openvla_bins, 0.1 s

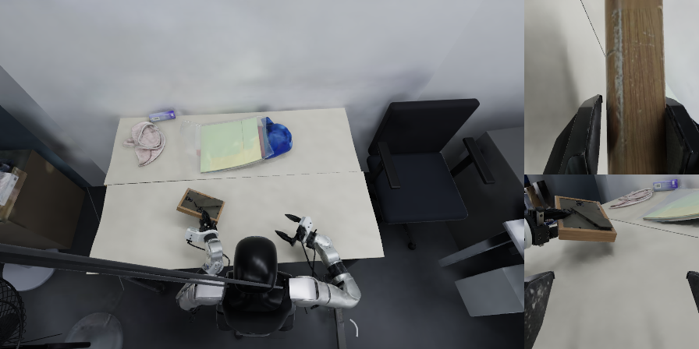R 80 194 1116, -87 -42 26, 48 -61 63, 80. L -239 163 1159, -37 -69 62, 35 -72 -59, 28. Camera 1192, 0 -49 -87

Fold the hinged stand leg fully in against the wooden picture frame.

128 128 128 128 128 128 255 126 132 129 127 131 114 0
